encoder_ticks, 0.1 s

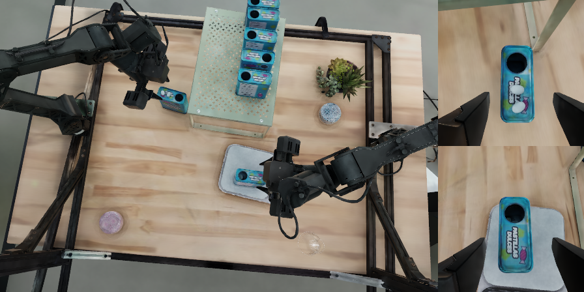R joints 28 88 67 -35 20 24, -127 -89 166, 7 63 -77, 100 -6 4, 54. L joints 33 73 52 -48 21 41, 96 198 132, -12 -48 -87, -98 21 2, 53. Camera -238 21 1010, 21 1 -98, 8 -100 1
2368,3051,2809,1649,2277,2322,54,2421,2877,2638,1498,2287,2511,53

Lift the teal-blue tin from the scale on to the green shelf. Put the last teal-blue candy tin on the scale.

2368,3051,2809,1649,2277,2322,54,2412,2886,2638,1508,2280,2502,54
